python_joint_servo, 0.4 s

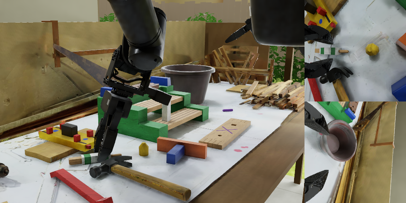R joints 3 -7 -47 -129 32 48 93, 379 -447 252, 76 30 -57, 36 -93 -1, 92. L joints -69 66 -120 -117 -37 40 -56, 345 368 16, 20 28 -94, -82 58 0, 40. Camera -233 945 351, 56 -79 -23, -81 -58 0
right.servo_j([0.045, -0.117, -0.821, -2.255, 0.566, 0.840, 1.620])
right.gripper.move(0.092)
left.servo_j([-1.212, 1.160, -2.100, -2.049, -0.650, 0.707, -0.984])
left.gripper.move(0.040)

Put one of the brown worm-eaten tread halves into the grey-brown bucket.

left.servo_j([-1.300, 1.256, -2.098, -2.155, -0.698, 0.599, -1.063])
left.gripper.move(0.041)
